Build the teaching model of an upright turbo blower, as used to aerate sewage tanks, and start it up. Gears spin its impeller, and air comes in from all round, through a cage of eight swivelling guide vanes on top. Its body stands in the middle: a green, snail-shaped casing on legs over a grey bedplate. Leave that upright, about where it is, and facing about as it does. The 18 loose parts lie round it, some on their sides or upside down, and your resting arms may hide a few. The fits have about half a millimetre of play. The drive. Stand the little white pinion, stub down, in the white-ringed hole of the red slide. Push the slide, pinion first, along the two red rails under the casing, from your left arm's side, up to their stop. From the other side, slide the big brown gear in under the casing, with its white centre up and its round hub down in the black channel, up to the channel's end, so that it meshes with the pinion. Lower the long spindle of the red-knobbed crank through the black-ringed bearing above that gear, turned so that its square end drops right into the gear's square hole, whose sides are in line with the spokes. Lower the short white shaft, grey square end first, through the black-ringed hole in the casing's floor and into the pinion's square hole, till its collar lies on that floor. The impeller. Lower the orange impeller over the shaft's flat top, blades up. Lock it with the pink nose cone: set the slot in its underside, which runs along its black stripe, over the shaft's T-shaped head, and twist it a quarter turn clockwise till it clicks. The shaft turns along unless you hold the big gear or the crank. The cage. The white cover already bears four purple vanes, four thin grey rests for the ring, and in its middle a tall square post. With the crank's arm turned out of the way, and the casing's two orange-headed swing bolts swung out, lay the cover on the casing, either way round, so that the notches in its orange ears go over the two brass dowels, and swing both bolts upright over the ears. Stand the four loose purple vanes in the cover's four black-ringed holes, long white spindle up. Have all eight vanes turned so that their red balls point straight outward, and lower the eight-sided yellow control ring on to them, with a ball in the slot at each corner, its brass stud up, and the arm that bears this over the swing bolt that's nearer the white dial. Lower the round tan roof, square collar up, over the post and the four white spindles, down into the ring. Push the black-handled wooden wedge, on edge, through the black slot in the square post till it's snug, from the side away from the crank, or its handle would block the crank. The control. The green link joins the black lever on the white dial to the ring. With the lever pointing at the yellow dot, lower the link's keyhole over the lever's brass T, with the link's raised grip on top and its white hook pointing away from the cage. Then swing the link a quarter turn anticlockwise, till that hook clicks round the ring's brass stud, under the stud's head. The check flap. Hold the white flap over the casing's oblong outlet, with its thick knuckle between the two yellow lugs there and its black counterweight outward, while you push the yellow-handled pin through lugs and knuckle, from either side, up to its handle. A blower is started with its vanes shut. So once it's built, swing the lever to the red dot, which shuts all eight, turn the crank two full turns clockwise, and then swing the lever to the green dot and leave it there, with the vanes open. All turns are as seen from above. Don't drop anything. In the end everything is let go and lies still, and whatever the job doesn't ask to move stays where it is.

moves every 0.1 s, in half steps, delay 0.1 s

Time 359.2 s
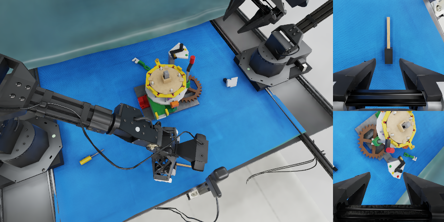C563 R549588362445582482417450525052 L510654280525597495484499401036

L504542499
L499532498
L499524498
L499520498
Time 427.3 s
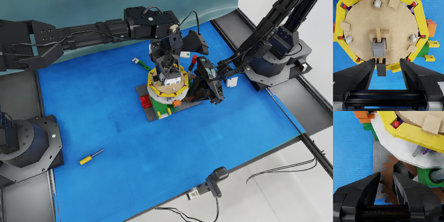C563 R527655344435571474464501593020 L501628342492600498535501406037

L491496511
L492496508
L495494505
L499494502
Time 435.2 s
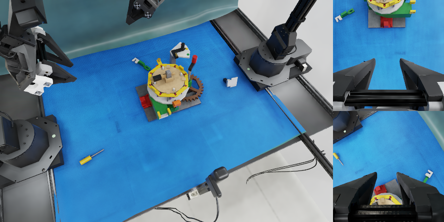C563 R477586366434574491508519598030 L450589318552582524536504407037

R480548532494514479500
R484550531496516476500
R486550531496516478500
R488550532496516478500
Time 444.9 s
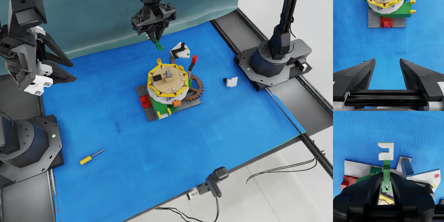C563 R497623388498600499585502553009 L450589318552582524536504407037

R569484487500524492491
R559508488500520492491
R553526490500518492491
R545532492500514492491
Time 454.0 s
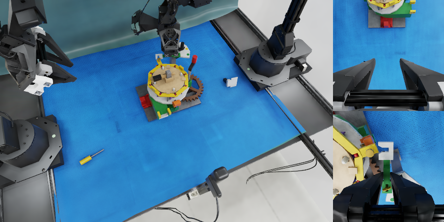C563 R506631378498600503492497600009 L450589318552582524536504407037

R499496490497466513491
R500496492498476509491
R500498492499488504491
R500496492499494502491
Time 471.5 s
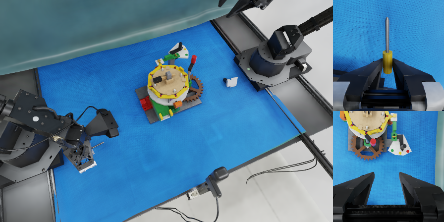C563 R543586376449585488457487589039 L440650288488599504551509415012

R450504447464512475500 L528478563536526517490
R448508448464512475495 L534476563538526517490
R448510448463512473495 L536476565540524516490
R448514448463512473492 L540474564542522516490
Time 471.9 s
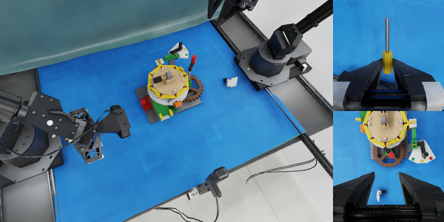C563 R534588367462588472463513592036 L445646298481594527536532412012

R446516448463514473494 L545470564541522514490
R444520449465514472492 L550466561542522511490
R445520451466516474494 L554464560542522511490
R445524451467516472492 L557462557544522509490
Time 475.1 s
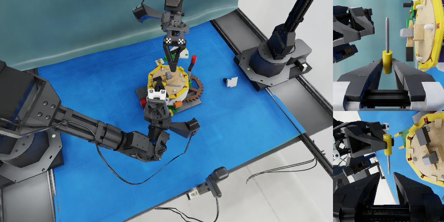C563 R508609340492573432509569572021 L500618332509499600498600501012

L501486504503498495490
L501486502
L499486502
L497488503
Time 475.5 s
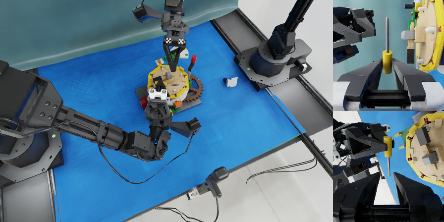C563 R508609340492573432509569572021 L500617333509498600499600502012

L499490502
L501490502
L501490502
L500492500
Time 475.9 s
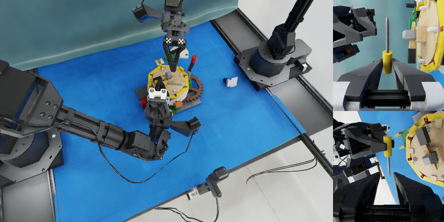C563 R508609340492573432509569572021 L500617333508498600499600503012

L500494500
L500494500
hold
hold
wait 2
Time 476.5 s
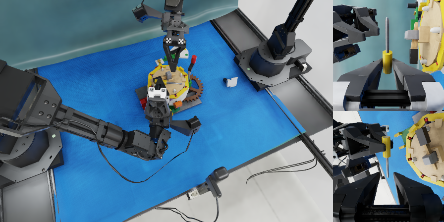C563 R508609339492573432509569572021 L500616333508497600500600503012

hold
R497512490502496499500
R497522480502490499500
R497520482502492499500
R495524483
R492526486499498498500
R491528484
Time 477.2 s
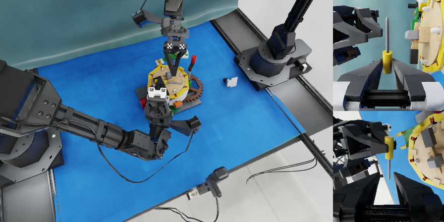C563 R508611336494573432505568573021 L500616333508497600500600503012

R495524489
R497524488
R497524490
R499528488
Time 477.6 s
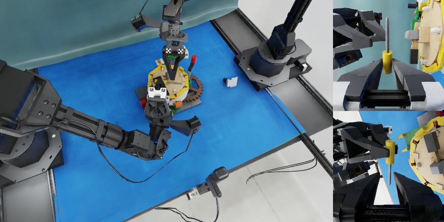C563 R507613334494573432504569573021 L500616333508497600500600503012

R499528490
R500526492
R500526494
R501524498502500493500
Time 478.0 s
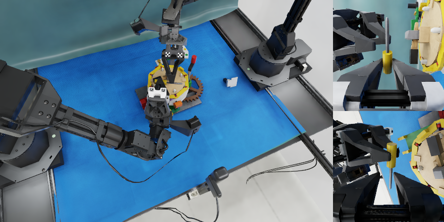C563 R507614333493573432504569573021 L500616333508497600500600503012

R503520497
R504520499
R502518499
R502518501
R502518501
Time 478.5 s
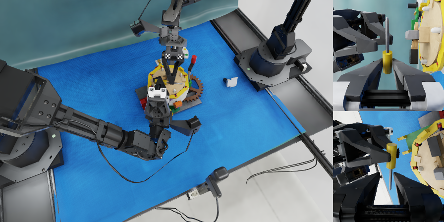C563 R507615332494573432504568573021 L500616333508497600500600503012

R502514501501500496479
R502508499499500498479
R500506500499500498491
hold
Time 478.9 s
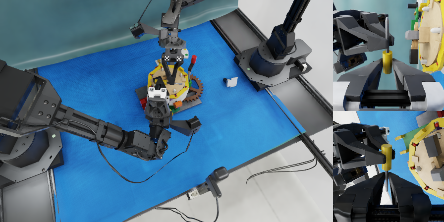C563 R507617333495573432505568573004 L500616333508497600500600502012

hold
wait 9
L500500500502500499514
L500500500502500499514
L500500500502500499511
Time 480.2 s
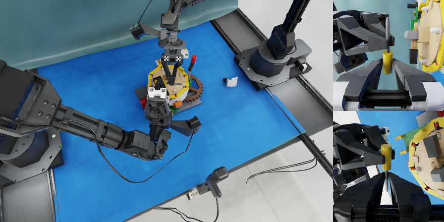C563 R507617332496573432506568573004 L500616333508497600501600503018

R501496502 L499504498
R499494504 L499506498
R499496504 L499506498
R499494504 L499506498
R499494504 L499506498
R499494502 L501504498
R501494502 L499504475
R500496500 L497504453
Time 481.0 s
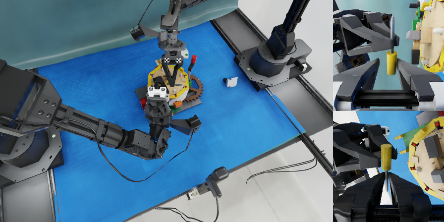C563 R507618332496573432506568573004 L500615333508497600501600503024

R500496500 L496504433
R501496502 L499504421498504501500
R501496502 L485488438486498495500
L471474456475492490500
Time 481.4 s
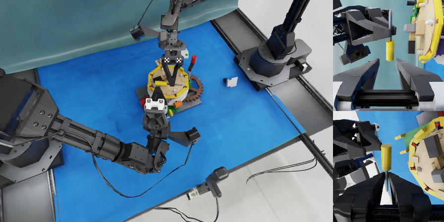C563 R507617332496573432506568573004 L498616324508498600501600502024

L460462474467488484500
L455458486462486481500
R521502492509492502497 L453468488458488483500
R543502482518486503497 L455474486458490484500
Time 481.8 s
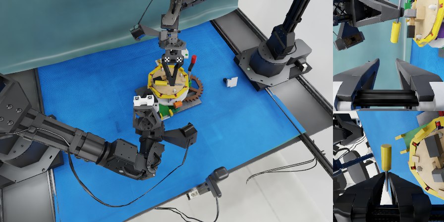C563 R507617332496574432505568573004 L492611320500517599511598483024

R563516472524480506497 L458482483461492486500
R574532467527476507497 L462486483465494487500
R562536475522478506497 L471490485472498489500
R560540484522478506497 L473490485472498489500
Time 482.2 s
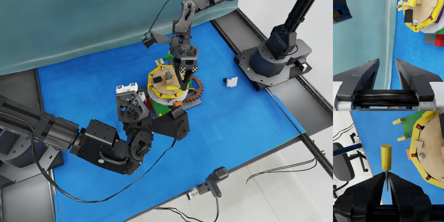C563 R517620329500582442494558582004 L485608317497539592521590463024

R563548487525476508497 L470492481470498488500
R556542491521480507497 L475492484472498489500
R558544490521476509497 L474492482472500489500
R561548496524474510497 L473494478470500488500
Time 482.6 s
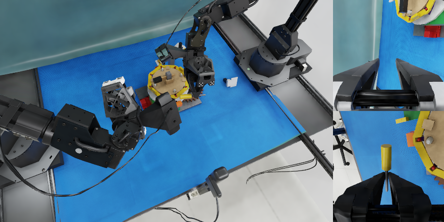C563 R527626328503588453482546587004 L480607314499554584529581449024

R549542497519478509497 L479496483475500490500
R555542497519474509497 L476494482472500489506
R559548503522470511497 L473494478467500486506
R546540502517476508497 L481494482474500488500
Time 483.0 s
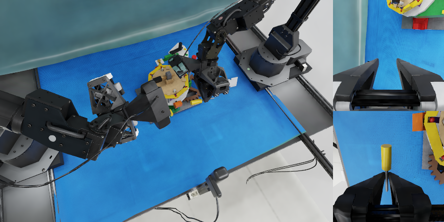C563 R535632328503593464467534588004 L476605311502567574536568437028

R549542503517472510497 L480494479473500487500
R554548508520468513497 L477494471469502486500
R564556514523464515497 L475490463464502481500
R566558513521460515497 L475490461461502480500
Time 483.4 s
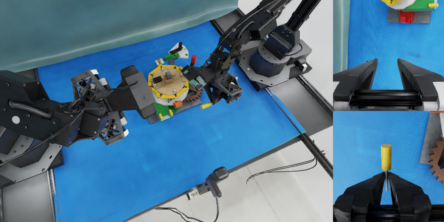C563 R544639329501597475451522584004 L471603306509579561543552426030

R562558516519458516497 L476488459461502478506
R559560519519458516497 L476488457461504478506
R556566522518460514497 L478486456463504479506
R553572521516462512497 L480486458466504480500
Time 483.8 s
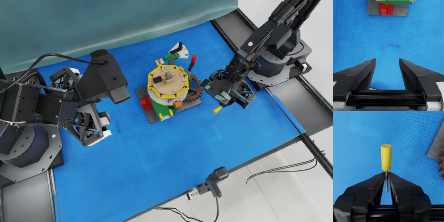C563 R554647331496599484430508571004 L466599299521589540549526417035

R540560516510472508497 L487492468475504486500
R524540510507484502497 L489490466473504485500
R513526509506494498497 L485486461470506481500
R508518506506496498497 L483480455465506477500
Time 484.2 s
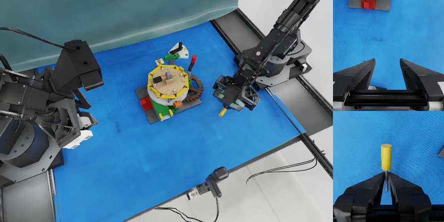C563 R559654332492599487421502561004 L463596293532592524550505414037

R505518505505498496497 L482480451465506477500
R507518504505498496497 L491488467477506485500
R507516504505498496497 L494492471480506487500
R505512503 L494494471480506487500
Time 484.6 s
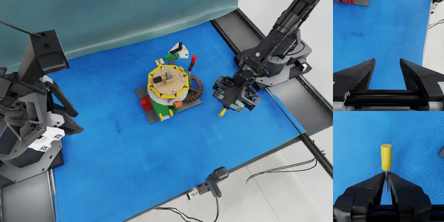C563 R559655333492599488420501561004 L458591286544590507548483414037

R504508501 L494492471480506487500
R502504501 L498496478487506491500
L499500482489504491500
L499506482490504492500
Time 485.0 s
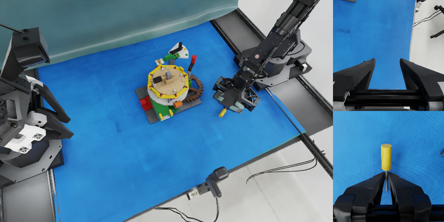C563 R560656333493599489420501560004 L456588282551586496545470416037

L499508482488504493500
L501508481488504493500
L502508483488504493500
L502506485490504492500
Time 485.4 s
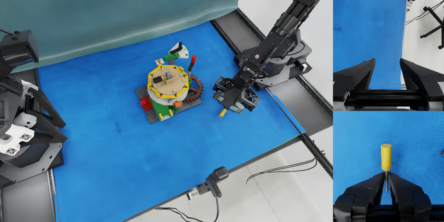C563 R560656333493599489420501560004 L454588280556582490543461419037

L506506490495504495500
L509508493
L509508495
L511508495
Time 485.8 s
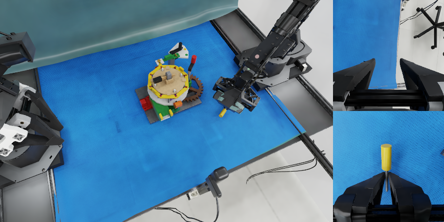C563 R560656333493599489420501560004 L453588279558580486542456420037

L511508495
L509508495
L507508496
L506506498
L503504497
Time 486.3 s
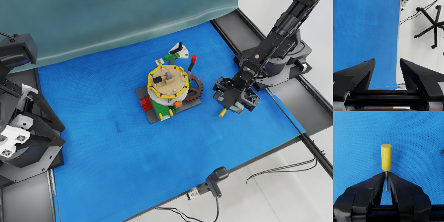C563 R560656333493599489420501560004 L454589278558580486541457420037

hold
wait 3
R500506500
R500512500
R502516499
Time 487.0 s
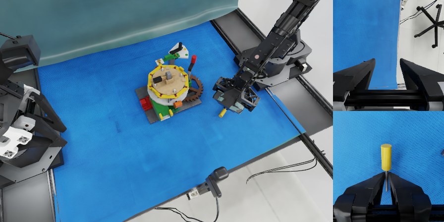C563 R560656333493599489420501560004 L454589278557581486541457419037

R500516500
R502516501
R502514499
R502508501
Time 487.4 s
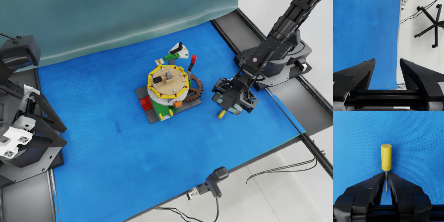C563 R560659333493599489420501560004 L454589278557581486541457419037

hold
hold
hold
hold
R499500498500500500526
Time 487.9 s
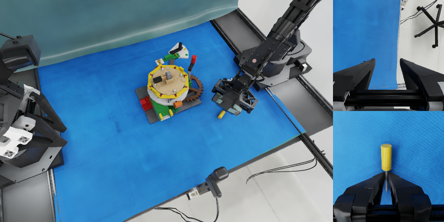C563 R560660333493599489420501560004 L454589278557581486541457419037

R500500500502500499526
R500500500502500499519
hold
hold
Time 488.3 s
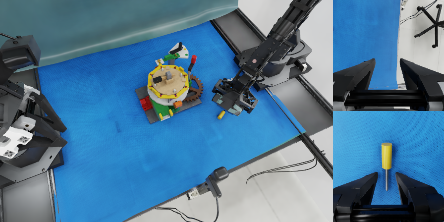C563 R560660333494599490420501560028 L454589278557581486541457419037

hold
R497498497
hold
R497498497
R497498497
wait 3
R501476502
R503452503
R496438522500490500500
